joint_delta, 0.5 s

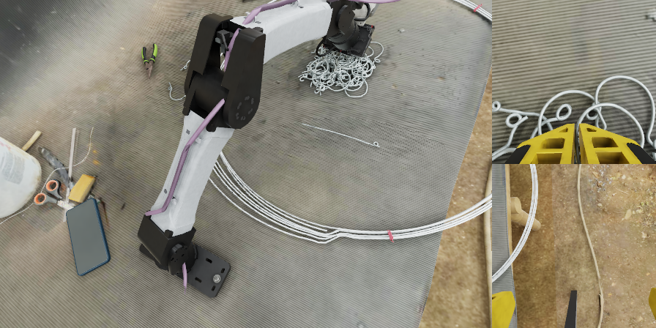R joints -13 77 96 -83 -6 -11, 276 -336 306, 46 0 -89, -1 -100 0, 94. L joints -12 146 122 -30 -4 -5, 616 167 26, 59 -6 -81, -11 -99 0, 3. Camera 53 14 568, 29 40 -87, 47 -85 -24

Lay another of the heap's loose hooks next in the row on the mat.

L489510677314500493497
